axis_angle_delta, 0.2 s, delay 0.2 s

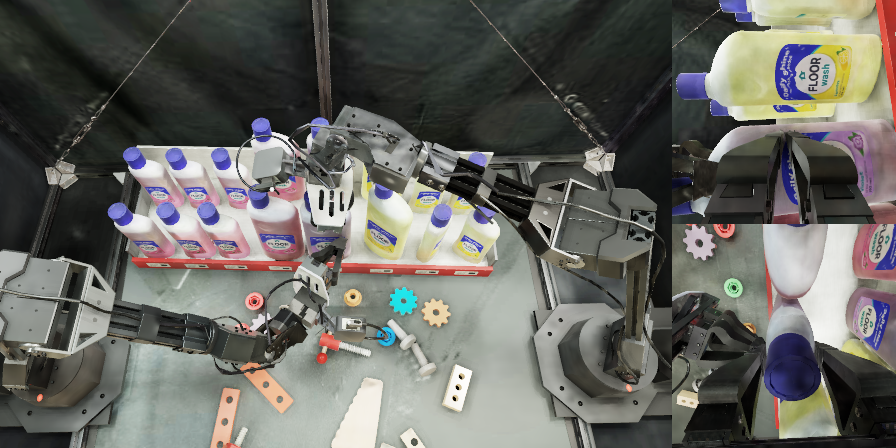R 214 2 194, 0 16 -99, 100 -4 -1, 43. L 180 -23 145, 81 -57 -13, -12 6 -99, 0. Camera -140 -20 875, 44 1 -90, -1 -100 -2

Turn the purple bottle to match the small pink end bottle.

right position: 0.2 -0.1 -0.1; rotation: -0.09 -0.82 -0.57 0.3; gripper: 0.0
left position: -1.0 0.0 -0.9; rotation: 0.78 -0.20 -0.59 2.0
